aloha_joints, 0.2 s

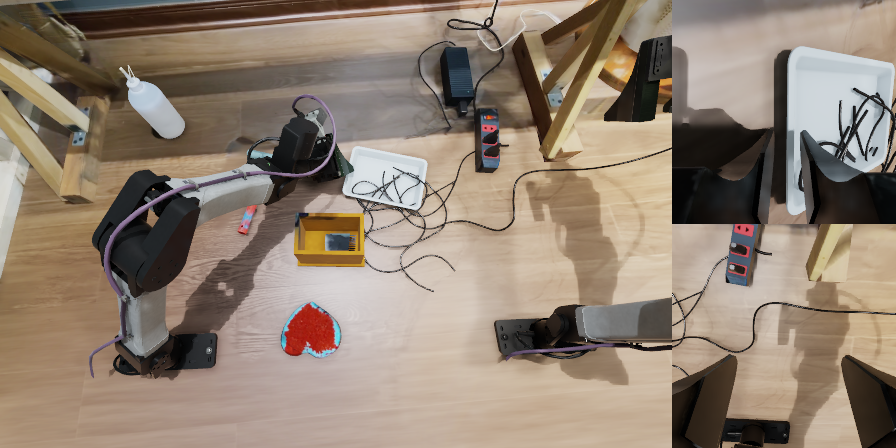R joints -10 93 115 -79 -6 -14, 339 -448 307, 56 1 -83, 9 -99 4, 87. L joints -38 128 80 12 11 -45, 410 2 23, 51 -64 -58, -20 -74 64, 21. Camera 44 31 708, 31 0 -95, -4 -100 -2
[-0.670, 2.238, 1.404, 0.206, 0.189, -0.779, 0.24, -0.167, 1.620, 2.008, -1.375, -0.109, -0.242, 0.99]

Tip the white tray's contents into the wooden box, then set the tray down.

[-0.627, 2.126, 1.380, 0.069, 0.218, -0.716, 0.25, -0.167, 1.620, 2.008, -1.375, -0.109, -0.242, 1.00]
